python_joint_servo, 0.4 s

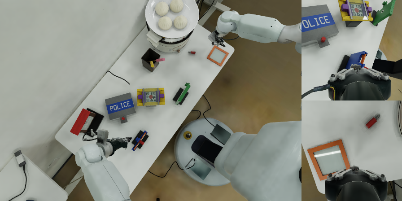R joints -6 26 -49 66 -5 -18 -65, 442 -545 35, -2 -10 -100, 97 -26 0, 0. L joints -45 -55 123 -62 -80 21 69, 499 256 179, -25 -44 -87, -81 -40 43, 0. Camera 434 161 1176, 10 -13 -99, -80 -60 0
right.servo_j([-0.100, 0.452, -0.861, 1.161, -0.081, -0.308, -1.142])
right.gripper.move(0.000)
left.servo_j([-0.793, -0.961, 2.142, -1.084, -1.397, 0.370, 1.204])
left.gripper.move(0.000)

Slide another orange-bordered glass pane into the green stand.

right.servo_j([-0.100, 0.464, -0.872, 1.147, -0.094, -0.326, -1.133])
